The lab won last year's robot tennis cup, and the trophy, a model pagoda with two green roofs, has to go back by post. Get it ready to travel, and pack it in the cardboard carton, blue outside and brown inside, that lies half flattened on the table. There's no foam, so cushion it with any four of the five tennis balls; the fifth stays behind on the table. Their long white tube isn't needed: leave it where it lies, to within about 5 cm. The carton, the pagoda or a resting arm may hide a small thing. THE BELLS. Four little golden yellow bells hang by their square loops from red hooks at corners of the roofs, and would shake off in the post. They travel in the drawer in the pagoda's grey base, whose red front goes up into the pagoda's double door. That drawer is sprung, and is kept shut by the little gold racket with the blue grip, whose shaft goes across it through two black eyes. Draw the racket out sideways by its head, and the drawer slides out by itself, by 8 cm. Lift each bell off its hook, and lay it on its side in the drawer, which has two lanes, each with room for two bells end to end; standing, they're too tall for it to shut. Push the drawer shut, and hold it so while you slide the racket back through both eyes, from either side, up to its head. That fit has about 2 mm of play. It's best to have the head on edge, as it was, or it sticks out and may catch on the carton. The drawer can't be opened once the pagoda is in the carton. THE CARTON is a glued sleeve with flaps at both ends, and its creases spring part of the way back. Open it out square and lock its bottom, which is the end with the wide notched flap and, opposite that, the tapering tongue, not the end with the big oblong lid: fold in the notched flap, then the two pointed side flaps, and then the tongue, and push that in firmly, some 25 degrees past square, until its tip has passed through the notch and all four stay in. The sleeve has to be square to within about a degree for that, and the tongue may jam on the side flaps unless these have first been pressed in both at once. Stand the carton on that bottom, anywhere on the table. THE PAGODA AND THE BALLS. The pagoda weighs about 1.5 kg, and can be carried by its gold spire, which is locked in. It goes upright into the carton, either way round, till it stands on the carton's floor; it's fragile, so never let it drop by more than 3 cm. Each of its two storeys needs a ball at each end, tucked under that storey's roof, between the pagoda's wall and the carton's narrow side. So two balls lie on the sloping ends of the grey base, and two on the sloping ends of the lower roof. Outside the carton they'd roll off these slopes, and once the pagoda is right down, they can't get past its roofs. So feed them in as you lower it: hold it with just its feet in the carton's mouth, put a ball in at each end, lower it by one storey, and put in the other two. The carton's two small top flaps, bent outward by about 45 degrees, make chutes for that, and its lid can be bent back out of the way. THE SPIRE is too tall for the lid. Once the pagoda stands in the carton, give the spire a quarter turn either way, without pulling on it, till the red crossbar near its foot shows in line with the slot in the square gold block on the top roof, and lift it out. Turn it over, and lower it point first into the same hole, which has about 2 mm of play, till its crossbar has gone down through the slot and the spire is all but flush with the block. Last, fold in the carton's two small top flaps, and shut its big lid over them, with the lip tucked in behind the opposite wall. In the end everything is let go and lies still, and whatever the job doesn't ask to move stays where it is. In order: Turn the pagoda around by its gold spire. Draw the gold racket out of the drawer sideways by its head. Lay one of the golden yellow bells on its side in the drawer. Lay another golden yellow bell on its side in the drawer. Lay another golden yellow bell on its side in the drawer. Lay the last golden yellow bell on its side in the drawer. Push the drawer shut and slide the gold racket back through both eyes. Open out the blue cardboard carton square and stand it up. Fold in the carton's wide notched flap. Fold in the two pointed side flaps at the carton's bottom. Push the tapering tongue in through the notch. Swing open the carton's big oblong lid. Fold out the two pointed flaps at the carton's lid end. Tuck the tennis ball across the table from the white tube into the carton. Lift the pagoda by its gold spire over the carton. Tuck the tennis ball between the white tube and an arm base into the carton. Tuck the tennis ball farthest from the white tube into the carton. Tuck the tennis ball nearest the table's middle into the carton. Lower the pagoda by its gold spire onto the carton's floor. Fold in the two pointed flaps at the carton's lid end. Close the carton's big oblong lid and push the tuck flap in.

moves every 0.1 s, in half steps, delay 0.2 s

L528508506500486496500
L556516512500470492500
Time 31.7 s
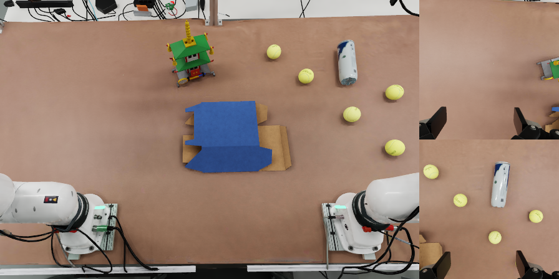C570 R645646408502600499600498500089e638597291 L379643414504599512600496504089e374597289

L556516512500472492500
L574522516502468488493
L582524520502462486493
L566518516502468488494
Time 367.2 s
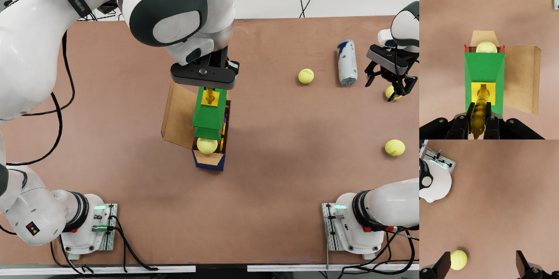C570 R646698360497594465454530583088e642594272 L499642337499600500401499516019e397599283

R536552484500508514500
R538554482502508514500
R542556482502508514500
R550562478502508514500
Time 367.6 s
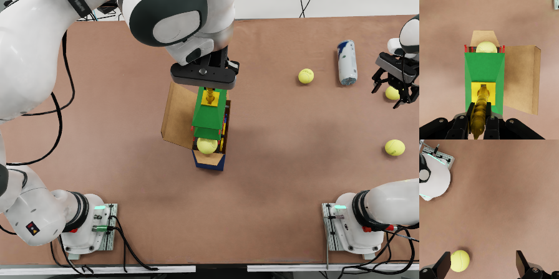C570 R655705358493593465457529585088e643594273 L499642337499600500401499516019e397599283

R538552480502508512500
R542552478502508512500
R544554476502508512500
R552558472504508512500
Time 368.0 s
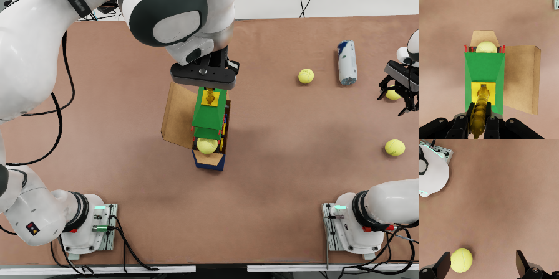C570 R663713354489593466459527587088e644594274 L499642337499600500401499516019e397599283

R542550478504506510500
R544552474504506510500
R546554472502506510500
R554558468502506510500
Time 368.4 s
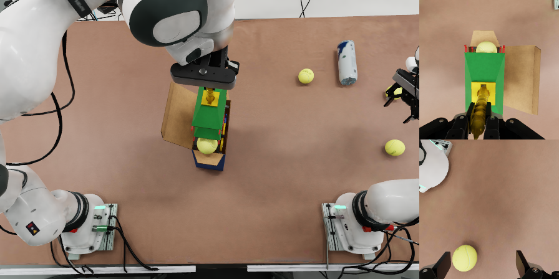C570 R672719350485593467462525589088e646594276 L499642337499600500401499516019e397599283

R544550474502506510500
R546552472504506510500
R548554472504506510500
R550556468504508510500
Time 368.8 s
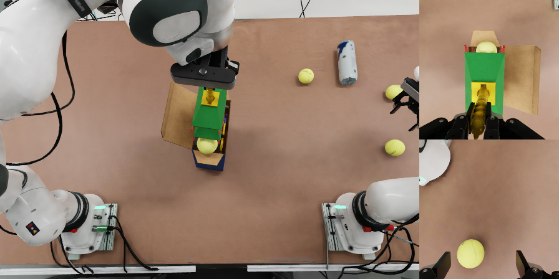C570 R680726345483593468464524590088e647595278 L499642337499600500401499516019e397599283

R540550474504508510500
R536546476504506508500
R528542482504506508500
R524538486504506508500
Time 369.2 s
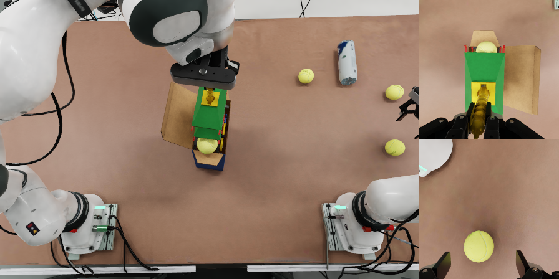C570 R689732340480593469466523591088e649596282 L499642337499600500401500516019e397599283

R520534488504504508500
R516530490504504508500
R512526492504504508500
R510522496504504506500
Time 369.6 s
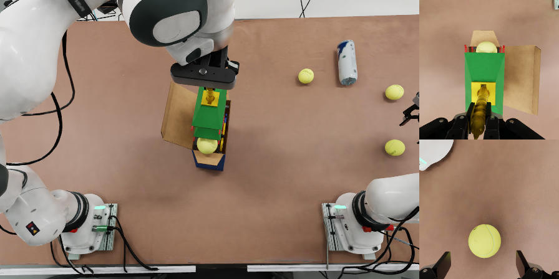C570 R694736337479593469468523592088e650596286 L499642337499600500401500516019e397599283

R510520496504504506500
R510520498504504506500
R510520498506504508500
R508518500504502506500
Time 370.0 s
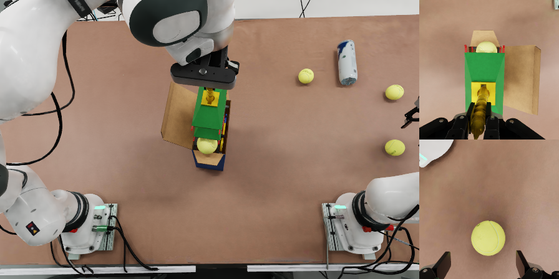C570 R696738335478593470468523592088e650597288 L499642337499600500401500516019e397599283

R504514502504502506500
R500512504504502506500
R498510506504502506500
R498508506504502506500
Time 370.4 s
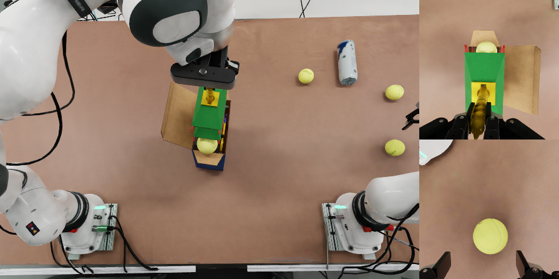C570 R697740334478593470469522592088e651597289 L499642337499600500401500516019e397599283

R498508506504502506500
R500508504
R502506504
R502502504
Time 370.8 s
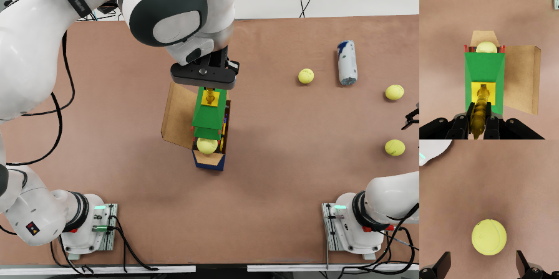C570 R697740335476593471469521593088e651597289 L499642337499600500401500516019e397599283

R500500506
R498498506
R498498504
hold
